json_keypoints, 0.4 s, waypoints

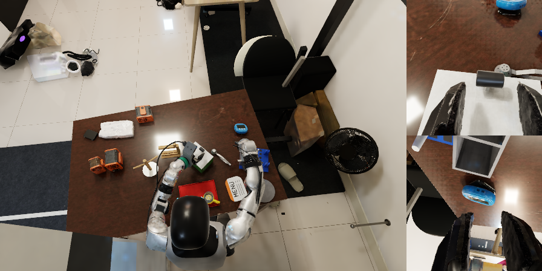R 423 -237 138, 48 -15 -86, 5 99 -14, 24. L 402 -10 112, 65 -63 -43, -70 -71 -1, 49. Camera -32 -31 1135, 46 0 -89, -3 -100 -1
{"right": {"points": [364.9, -219.6, 241.7, 421.4, -258.9, 141.0, 423.6, -215.5, 134.9]}, "left": {"points": [324.3, 66.1, 163.2, 377.6, -34.3, 111.8, 425.8, 14.4, 112.3]}}

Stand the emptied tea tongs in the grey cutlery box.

{"right": {"points": [346.7, -180.3, 198.8, 401.2, -204.6, 91.8, 378.6, -161.6, 82.0]}, "left": {"points": [324.3, 66.1, 163.3, 377.2, -34.8, 111.9, 426.2, 14.8, 112.4]}}
